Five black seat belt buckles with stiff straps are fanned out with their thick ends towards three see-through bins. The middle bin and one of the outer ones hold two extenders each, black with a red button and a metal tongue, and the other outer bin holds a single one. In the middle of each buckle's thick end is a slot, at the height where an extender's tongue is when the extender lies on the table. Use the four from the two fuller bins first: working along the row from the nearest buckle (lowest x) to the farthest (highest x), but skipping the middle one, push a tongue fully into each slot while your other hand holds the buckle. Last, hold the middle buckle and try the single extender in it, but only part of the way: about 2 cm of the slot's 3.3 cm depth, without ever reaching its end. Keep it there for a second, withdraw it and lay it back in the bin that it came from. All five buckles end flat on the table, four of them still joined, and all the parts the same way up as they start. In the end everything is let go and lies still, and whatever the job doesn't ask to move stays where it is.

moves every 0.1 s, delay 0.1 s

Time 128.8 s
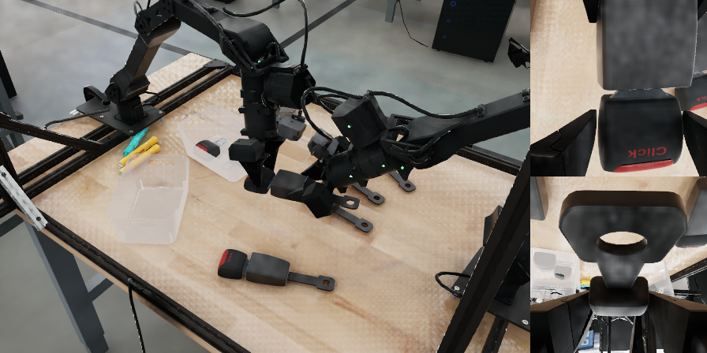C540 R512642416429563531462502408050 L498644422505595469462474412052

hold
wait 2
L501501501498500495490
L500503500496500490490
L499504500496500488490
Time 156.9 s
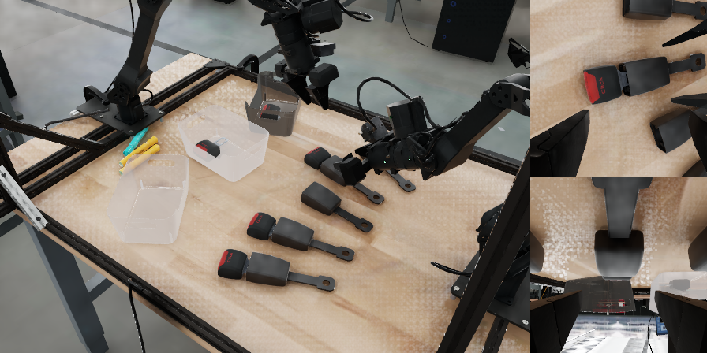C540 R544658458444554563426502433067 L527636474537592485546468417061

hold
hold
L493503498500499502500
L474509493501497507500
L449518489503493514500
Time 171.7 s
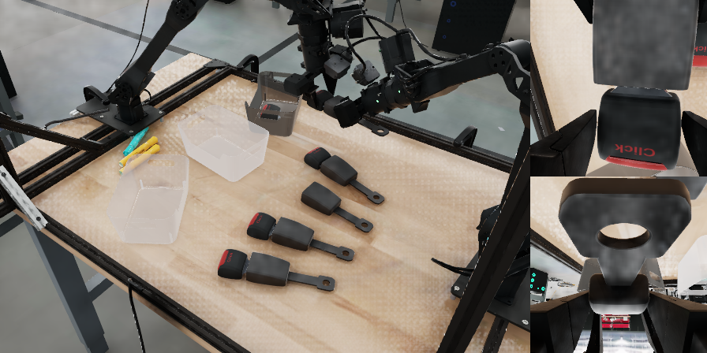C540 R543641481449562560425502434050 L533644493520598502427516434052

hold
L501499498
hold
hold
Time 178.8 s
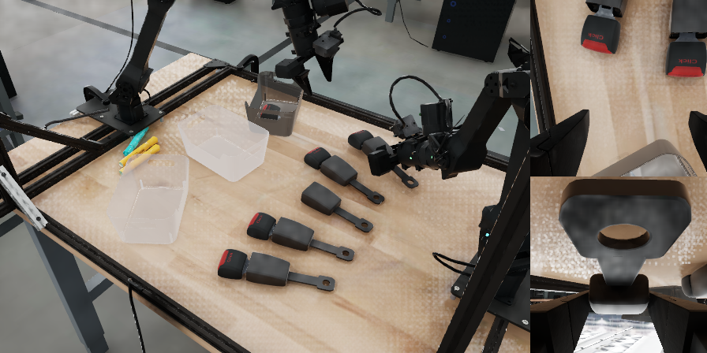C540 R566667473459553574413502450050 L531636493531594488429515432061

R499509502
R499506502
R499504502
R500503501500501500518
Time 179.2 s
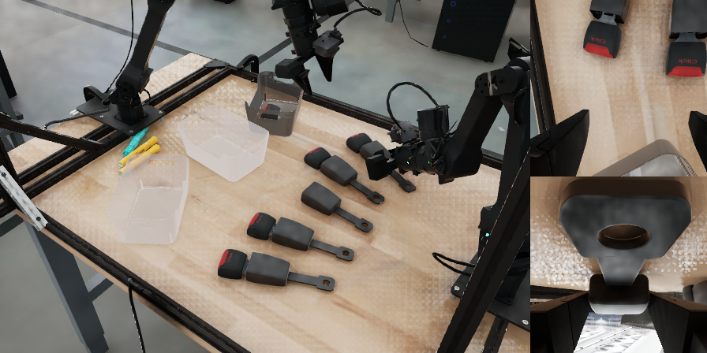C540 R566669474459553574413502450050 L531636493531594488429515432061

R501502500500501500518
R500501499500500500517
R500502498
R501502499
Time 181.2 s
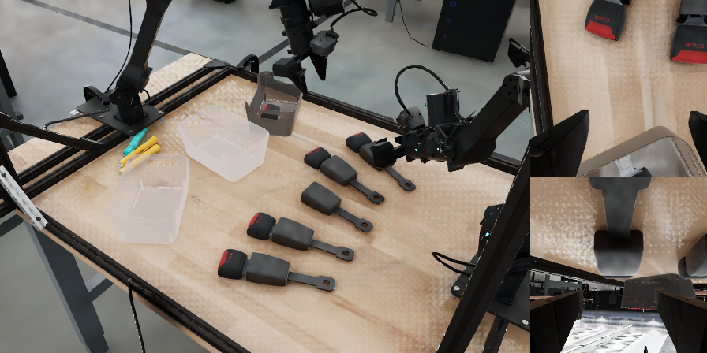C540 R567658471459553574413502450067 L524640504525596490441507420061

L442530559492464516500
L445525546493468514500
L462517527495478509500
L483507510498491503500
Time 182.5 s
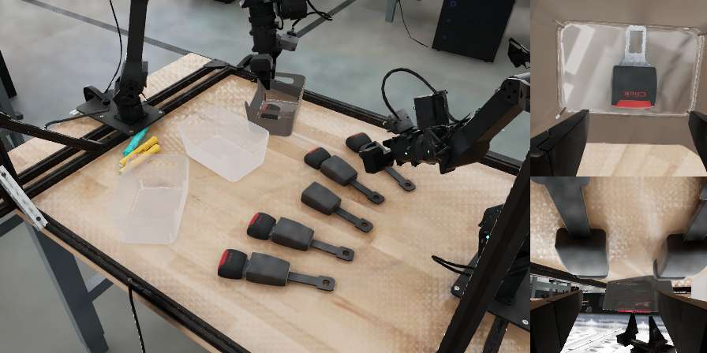C540 R554658463452554569419503441067 L503650523511599490482492402061

R447498448498485499500
R454499446498485499500
R463498450499487500500
R474499459500490500500
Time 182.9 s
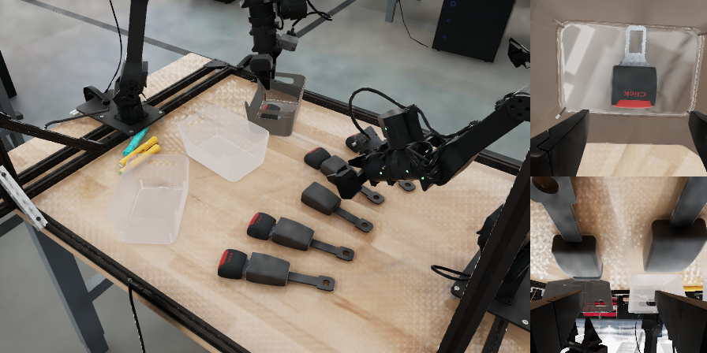C540 R535657442440556557433502426067 L503650523511599490482492402061

R486499475500494500500
R495500490
hold
hold
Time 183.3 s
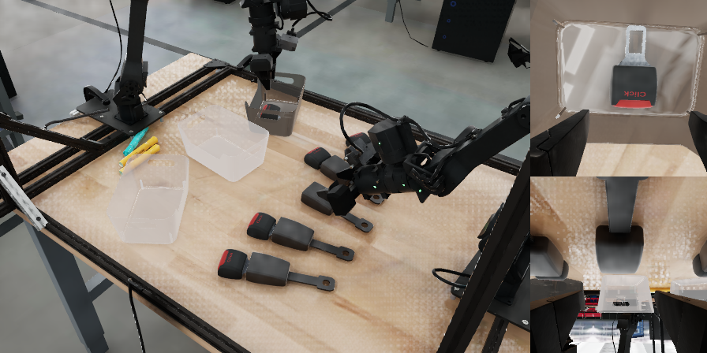C540 R532657436437556553437502423067 L503650523511599490482492402061

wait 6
R499502501 L501506500
R499506500 L501511499501500500500
R499507501 L502514499502501500500
R499507501 L502514498503501500500
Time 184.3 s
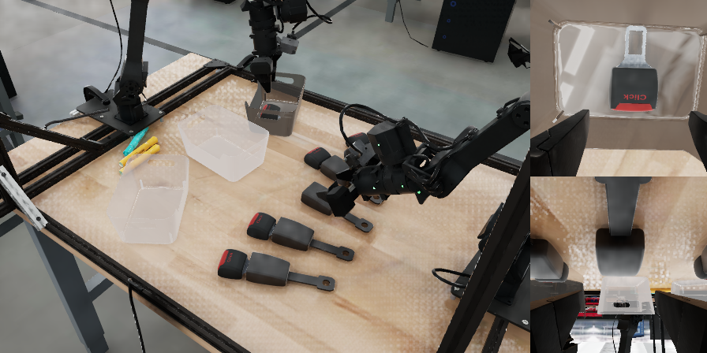C540 R531659436437556553437502423067 L503653523512599490481493402061

R499507501 L501513498503501500500
R499507501 L501513497503501499500
R499507501 L501514498
R498507501 L502514498502501500500
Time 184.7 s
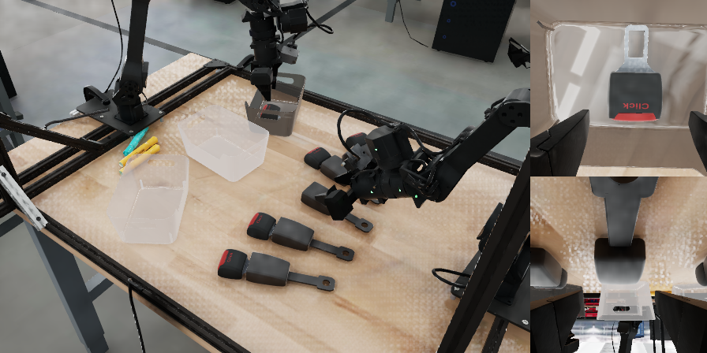C540 R531661436437556553437502423067 L503658522513599495479497402061

R499507501 L502513499
R499507501 L502513499
R499507501 L501514500
R499507501 L502514500
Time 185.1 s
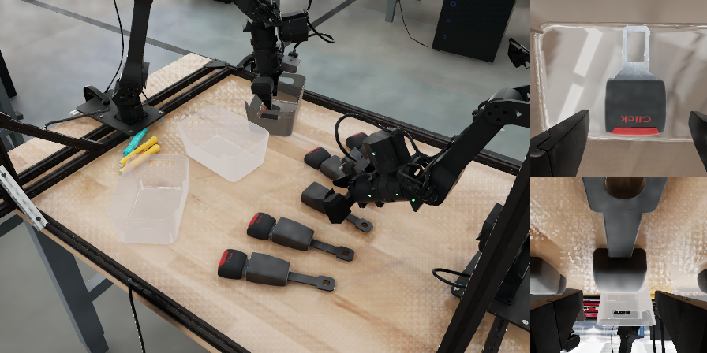C540 R530664437437556553437502423067 L504663521512599495478498402061

R499507501 L502513500
R498506500 L502513499
R498508501 L502512500
R499509501 L502511500
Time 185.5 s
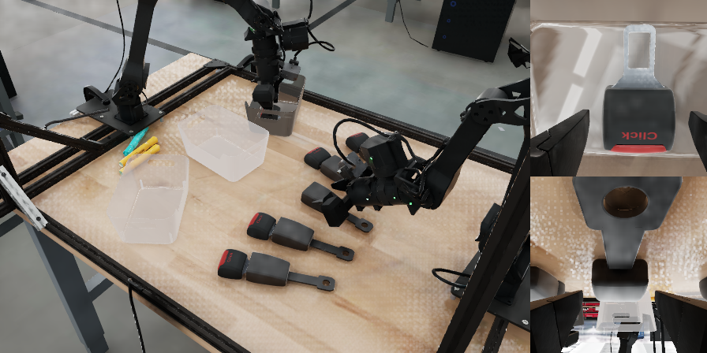C540 R529667437437556553437502423067 L505668521512599495478498402061

R499508501 L501508499
R499506501 L501506500
R500503501500501500460 L500503500500500500460
R500501500500501500460 L499502500500500500460
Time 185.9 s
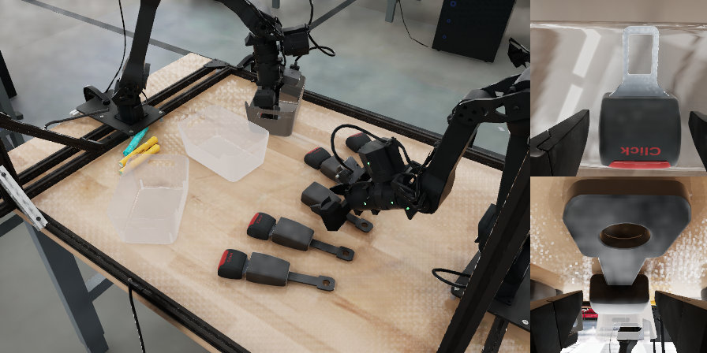C540 R529669437437556553436502423056 L505671521512599495478498402051

R500500500500500500460 L499501500500500500460
R500500500500500500460 L500500500500499500460
R500500500500500500460 L500500500500499500460
R500500500500500500460
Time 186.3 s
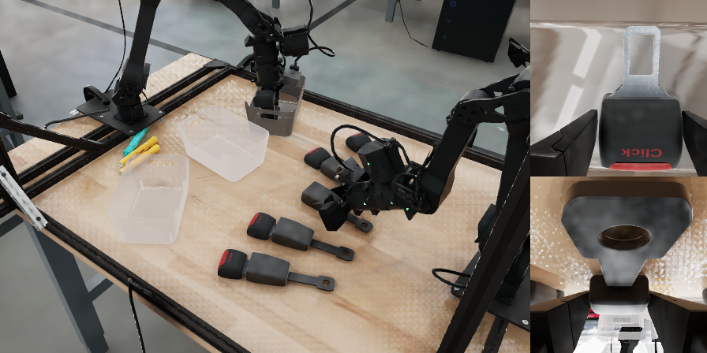C540 R529669438437556554436502423050 L505671521513599495479498402051

R500495500 L500496500
R500490500 L499492500
R498478501 L499481500
R496469501500500499490 L499473500
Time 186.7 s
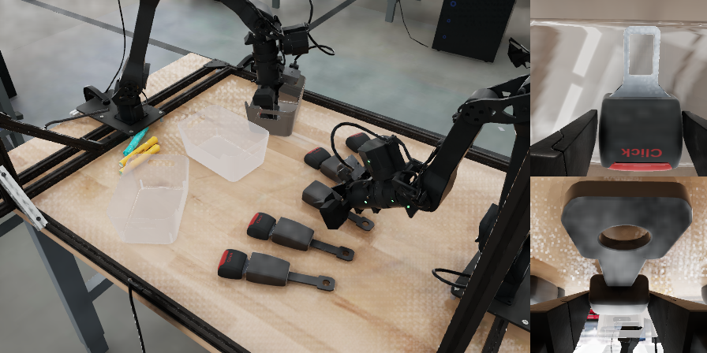C540 R529666437438557554436502423050 L505668521512599495479498402051

R494460500499500498490 L499464501
R493455500498500498490 L498460501
R493457501498500498490 L499461501
R493461501 L498466501
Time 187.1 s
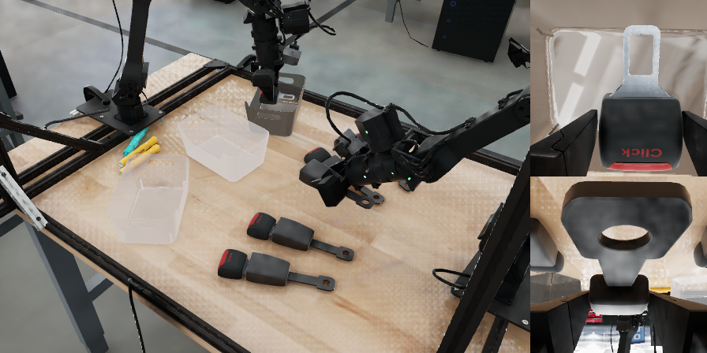C540 R527650437439560552436502423050 L504653521512599495479498402051

R494471501499500499490 L499476501
R495480500499500499490 L500483500
R498490500 L500492500
R499495500 L500496500
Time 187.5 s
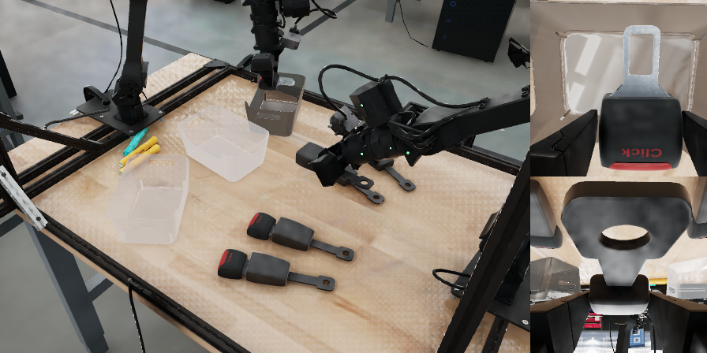C540 R525642438440562551437502423050 L504646521512599495479498402051

R499498501
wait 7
L503500494500502500490
L509500476500506499490
L516499451500512498490
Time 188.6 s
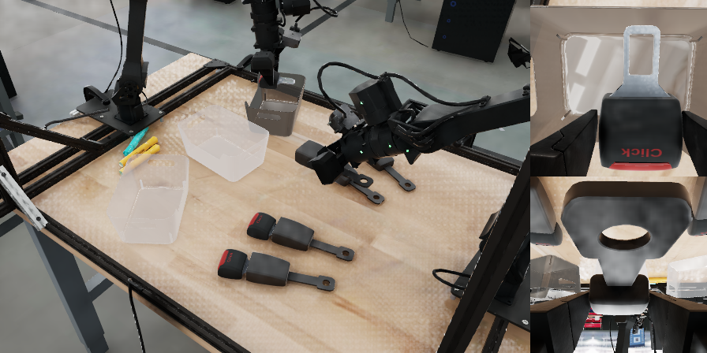C540 R525641438440562551437502423050 L505645518513599495476499403051

L518498427500516498490
L514497411499519498490
L506497402499520498490
L496499402498520498490
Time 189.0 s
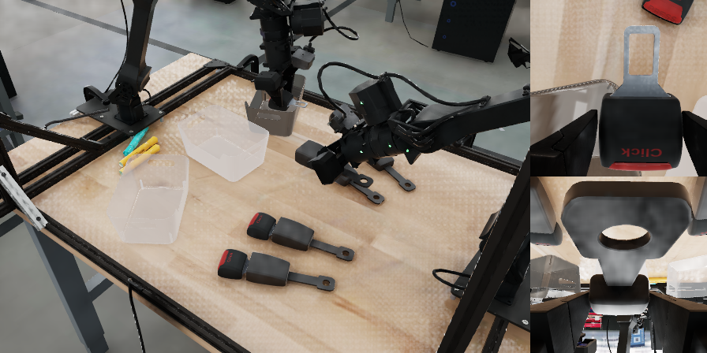C540 R525641438440562551437502423050 L511645484514599491452499412051

L488499412498518498490
L484500430498514499490
L488500456499508499490
L495500483
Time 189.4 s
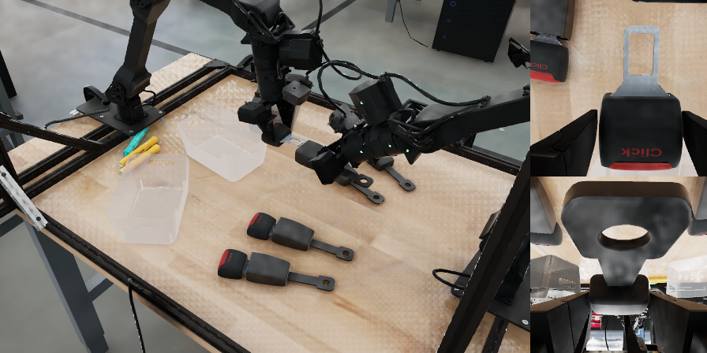C540 R525641438440562551437502423050 L506645455514598486435498424051

L500501497
hold
hold
hold
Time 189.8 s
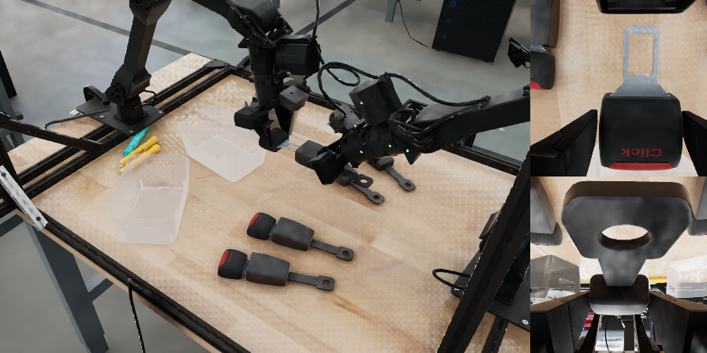C540 R525641438440562551437502423050 L506645455514598486435498424051

hold
L502499498
L503498496
L503498496
L503499497
L504500497
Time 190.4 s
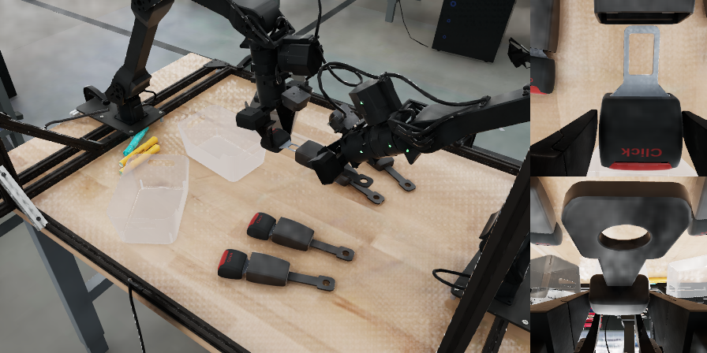C540 R525641438440562551437502423050 L507644453514598486435498424051

L504500497
L503501497
L503502497
L503502497
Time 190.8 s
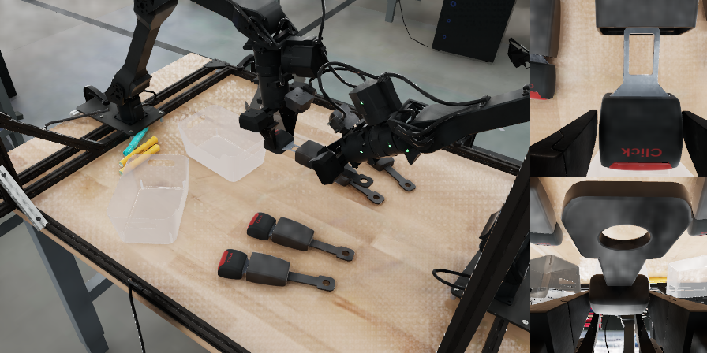C540 R525641438440562551437502423050 L508645452514598486435498424051

L504500497
L504500497
L503499497
L504499497
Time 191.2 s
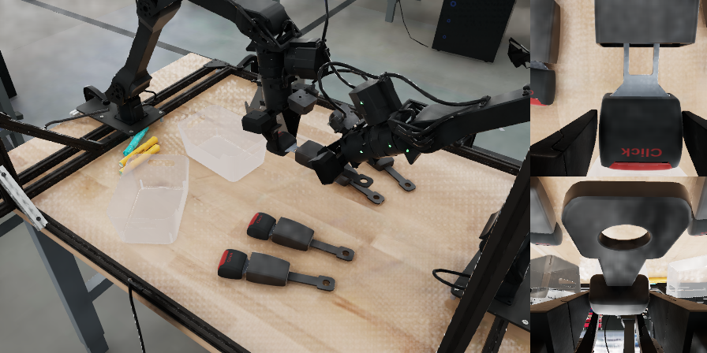C540 R525641438440562551437502423050 L510645451514598486435498424051

L504499497
L503499497
L502500498
hold
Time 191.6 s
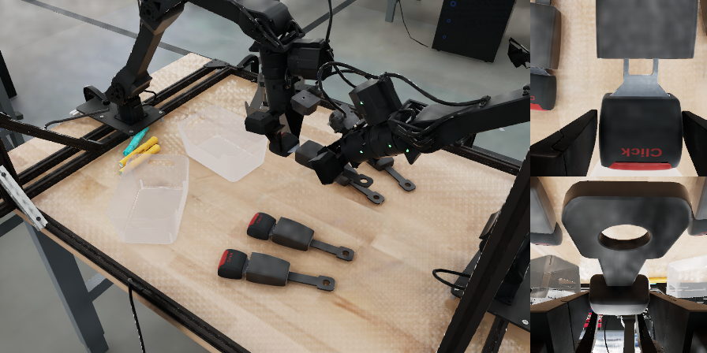C540 R525641438440562551437502423050 L511644450514598486435498424051

hold
hold
hold
hold
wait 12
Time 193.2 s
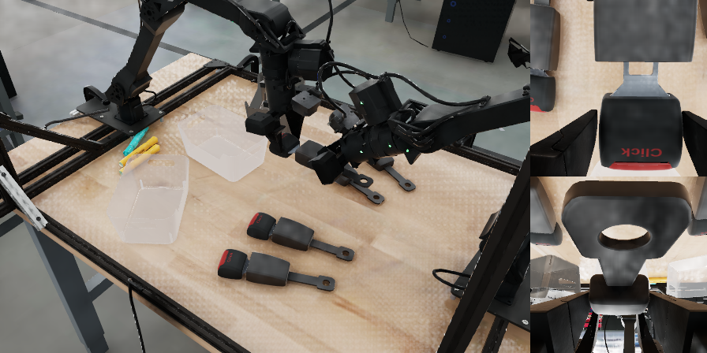C540 R525641438440562551436502423050 L511645450514598486435498424051

hold
hold
hold
hold
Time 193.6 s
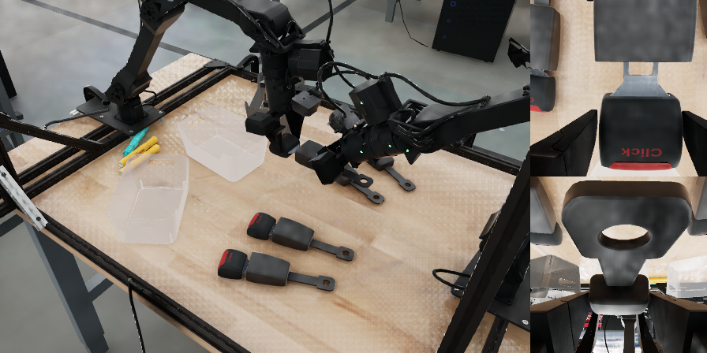C540 R525641438440562551436502423050 L511645450514598486435498424051

hold
hold
hold
hold
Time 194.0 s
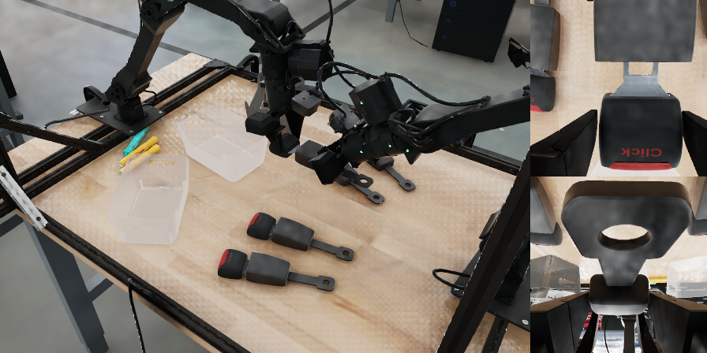C540 R525641438440562551436502423050 L511645450514598486435498424051

L496500504
L492501506
L494500505
L496499504
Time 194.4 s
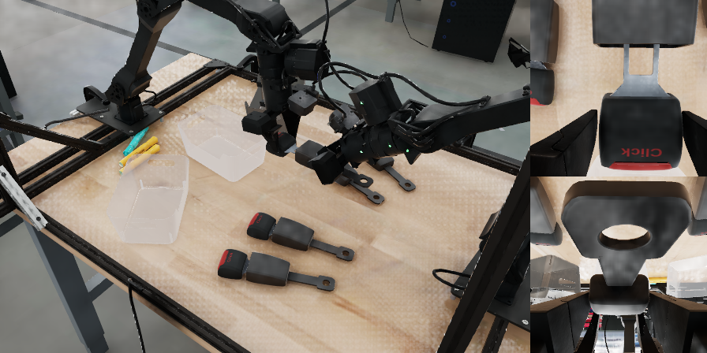C540 R525641438440562551436502423050 L509645451513598486435498424051

L494499505
L494500506
L496500504
L496499503
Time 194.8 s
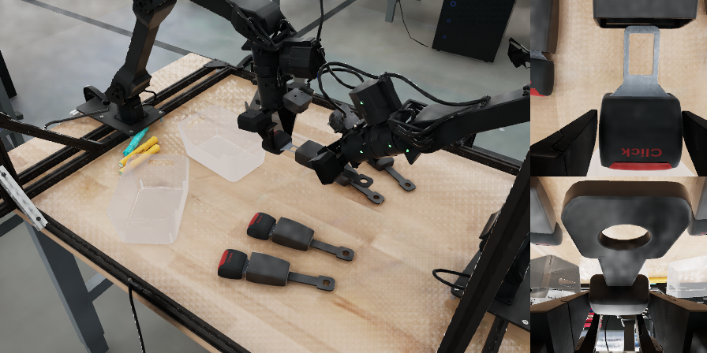C540 R525641438440562551436502423050 L507645453513598486436498423051

L495498504
L495498504
L497499504
L496494504
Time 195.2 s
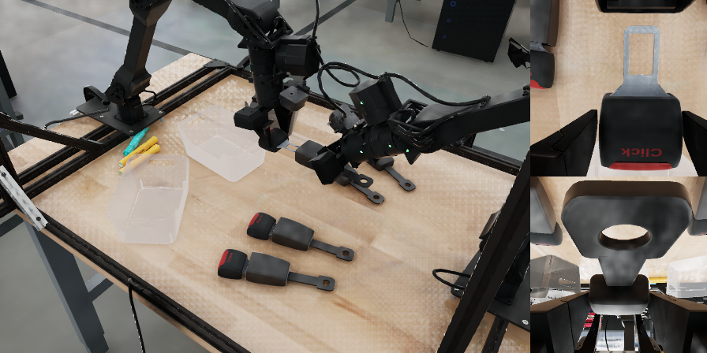C540 R525641438440562551436502423050 L505645455514598486436498423051

L494490505
L494489505
L495491504
L497494502
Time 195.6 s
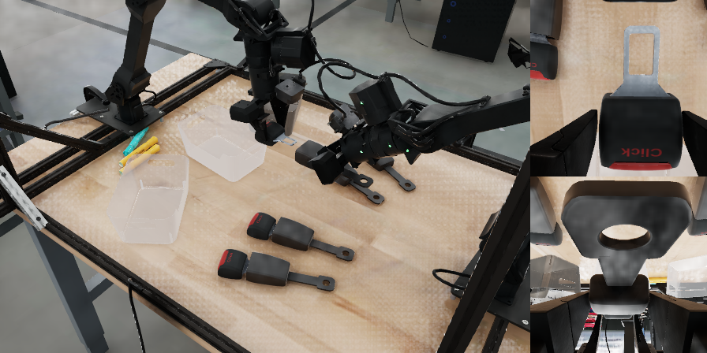C540 R525641438440562551436502423050 L503641457514598486436498423051

L499497501
hold
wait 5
L503500507500499500490
L509502528501495500490
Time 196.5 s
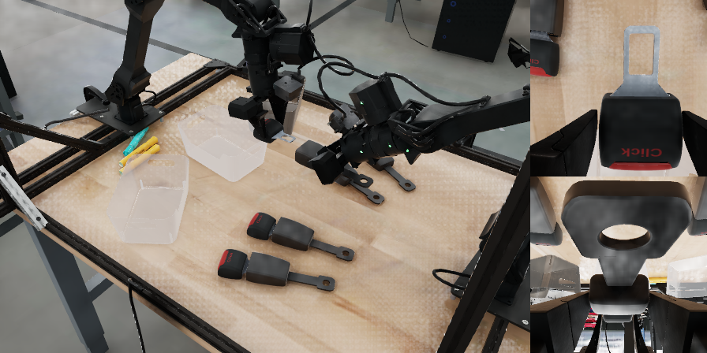C540 R525641438440562551436502423050 L503640458514598487436498423051

L516505555501489501490
L517507578502484502490
L512508592502481502490
L502508596501480502490
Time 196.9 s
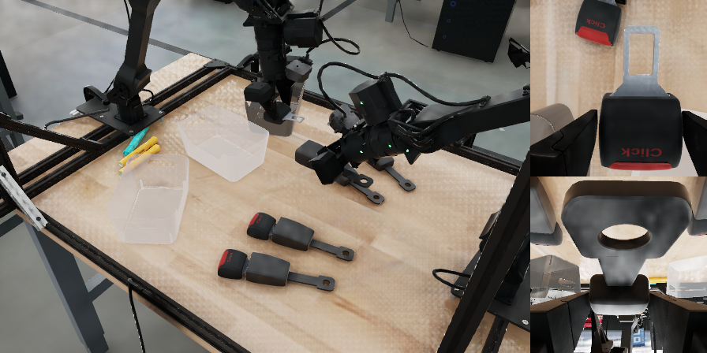C540 R525641438440562551436502423050 L509643486514599492452499412051

L493508592501480502490
L486508580501482502490
L485506561500486502490
L489504537500491501490
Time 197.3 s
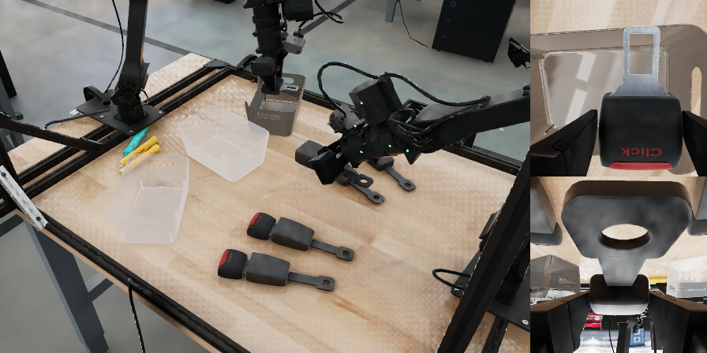C540 R525641438440562551436502423050 L504645519513599496476499403051

L495501514500497500490
hold
hold
hold
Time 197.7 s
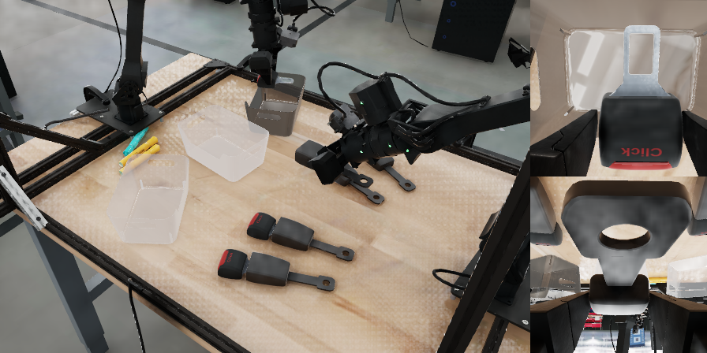C540 R525641438440562551436502423050 L503646522513599496479499402051

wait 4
R502505500 L500505500
R504512499501500501490 L501509501
R504511500 L501509500
R503512500 L501510500
R503513500501500501490 L500512500
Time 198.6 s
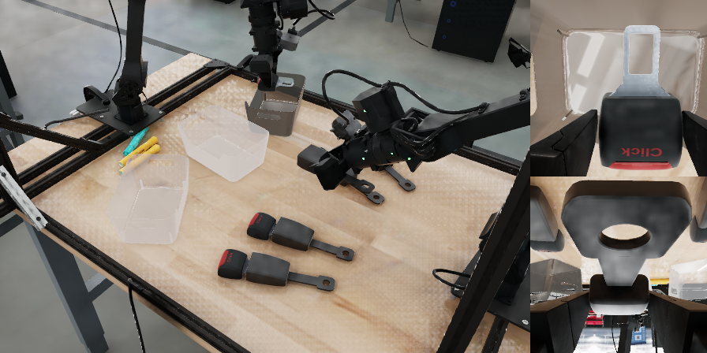C540 R526645438440561552436502423050 L504649522513599496479499402051

R503510500 L500509500
R503510500 L501509499
R503512500501499501490 L501511499
R502511499 L501510499
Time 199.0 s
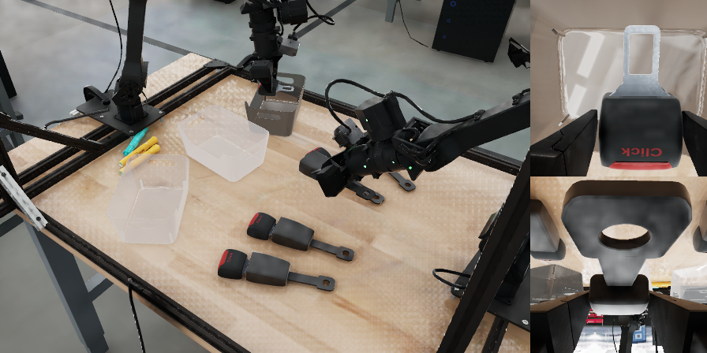C540 R528650438439559553436502423050 L504653522513599496478499402051

R502509500 L501510500
R502512500 L501511499
R502511500501500500490 L500510500
R502510500 L500509500
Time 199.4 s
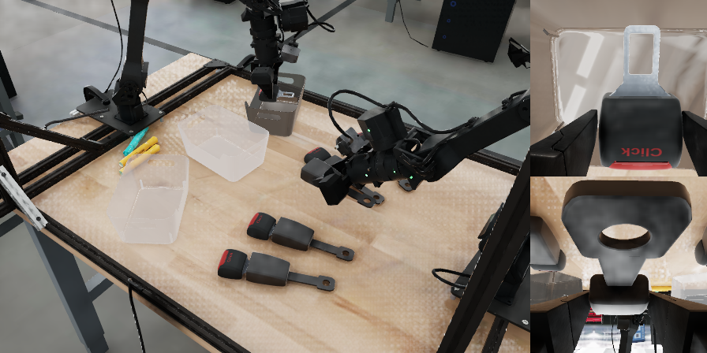C540 R528654438438558553436502423050 L504656522513599496478499402051

R502513500 L500512499
R502510500 L501510499
R501510500500500501490 L501510500
R501513500 L500511500
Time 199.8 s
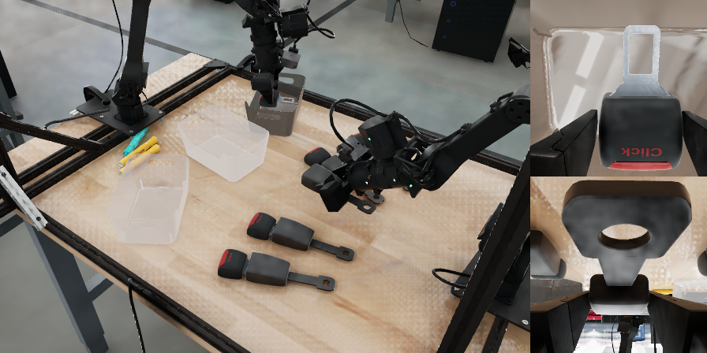C540 R529658438438558553436503423050 L505660522513599496478499402051

R501510500 L500509500
R501509500 L500509500
R501513499501500500490 L500511500
R501511499 L500510500
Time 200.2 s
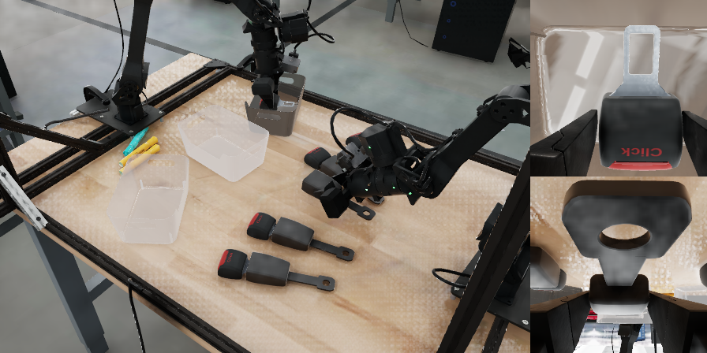C540 R529663438438557553436503423050 L505664522513599496478499402051

R501510500 L500509500
R500512500 L500511500
R500511500 L499510500
R500508500 L500509500
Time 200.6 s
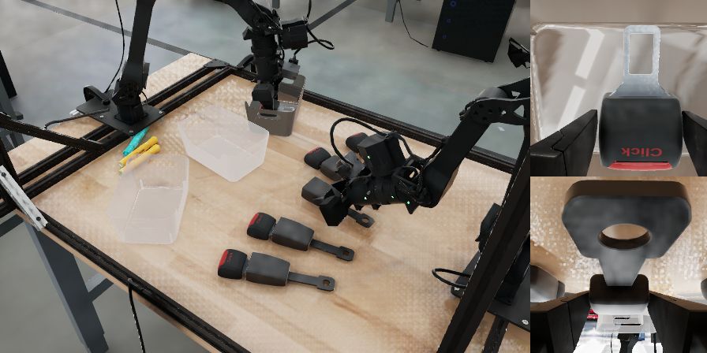C540 R529667438438557554436503423050 L505667522513599496478499402051

R501508500 L500510499
R501507500 L500509499
R500505500 L500507500
R500502500500500501519 L500504500500500501514
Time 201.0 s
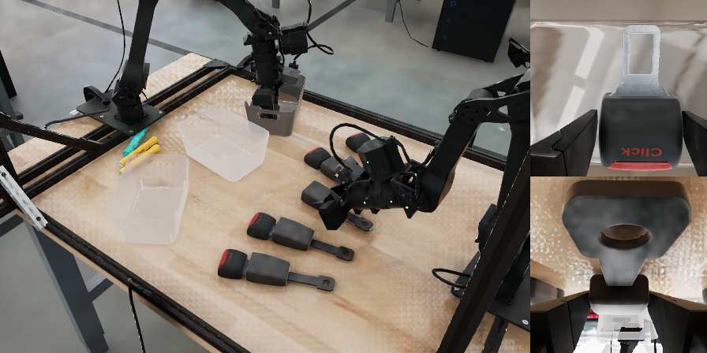C540 R529669438438557554436503423050 L505670521513599496478499402051

R500501500500499500519 L499502500500500501511
R501501499500499500517 L500500500500500501509
hold
hold
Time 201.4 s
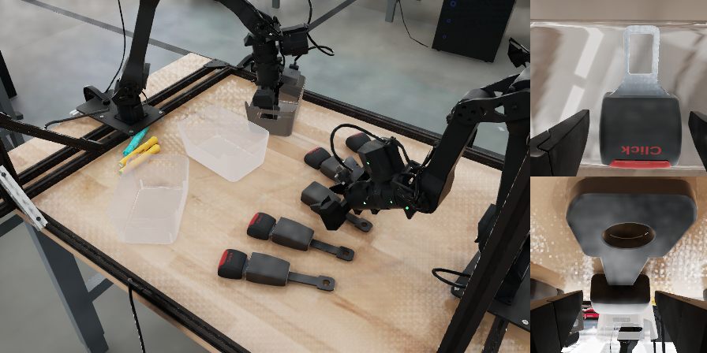C540 R529669438437556554436503423067 L505670522513599496478499402061

hold
hold
R501497499 L499496500
R502494499 L498491500
R503485497 L497480501
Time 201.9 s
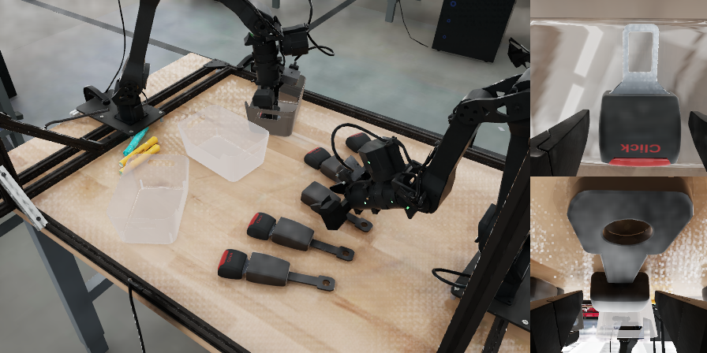C540 R530668438437556554437503423067 L504669521512599496478499402061

R505477495 L496471502
R507469495 L495461502
R508465495 L493456501
R507467495 L494458501
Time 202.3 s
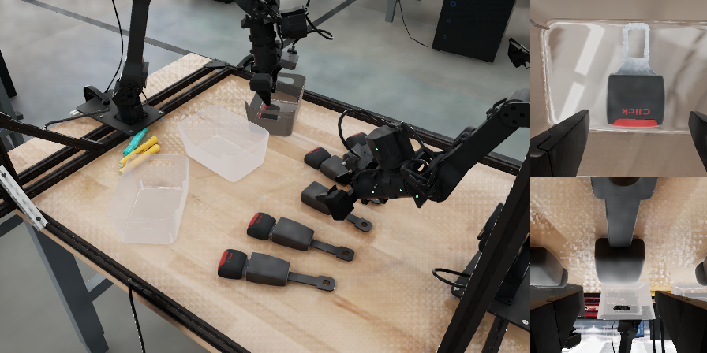C540 R532657436437556554436503423067 L503655522512599496479499402061

R506470495 L494463501
R504478496 L496473501
R502485497 L497482501
R501493499 L499492500
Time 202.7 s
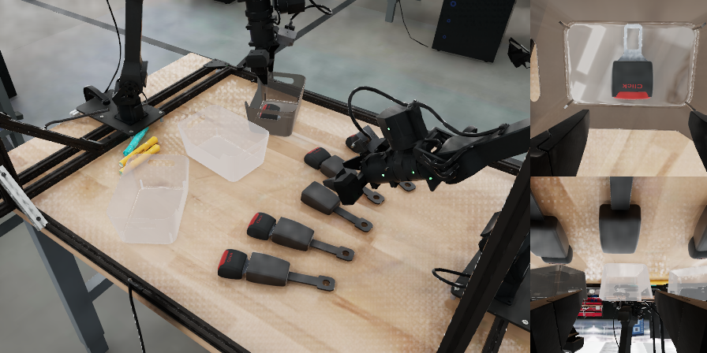C540 R534648434437556554437503423067 L501644522512599496479499402061

R500497500 L500497500
hold
hold
hold
